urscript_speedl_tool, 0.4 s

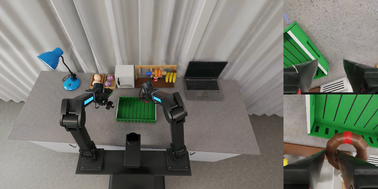R 58 983 552, -2 89 45, -98 7 -17, 23. L -253 975 484, 13 97 22, -86 0 51, 49. Camera 1094, 0 86 50, 100 0 0

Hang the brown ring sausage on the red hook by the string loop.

speedl(in_tool([-0.126, 0.003, 0.062, -0.04, -1.03, 0.01]), a=5) # right
rq_move(255) # right
speedl(in_tool([0.000, 0.000, 0.000, 0.00, 0.00, 0.00]), a=5) # left
rq_move(103) # left
